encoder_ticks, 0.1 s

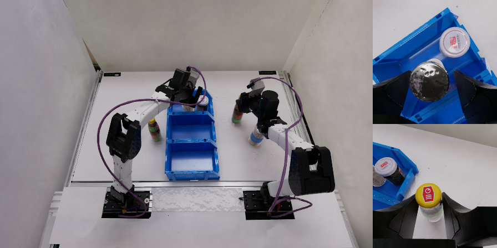R joints 6 81 45 20 -15 -2, 424 -220 173, 89 35 -29, 36 -93 -3, 40. L joints -31 115 98 -27 1 0, 456 26 143, 61 -38 -70, -52 -85 1, 78. Camera -167 20 950, 51 2 -86, 0 -100 -3
2114,2973,2555,2273,1875,2020,40,1690,3358,3162,1745,2057,2045,78

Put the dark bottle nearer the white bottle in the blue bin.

2125,2952,2596,2275,1883,2027,0,1681,3366,3152,1738,2043,2030,79
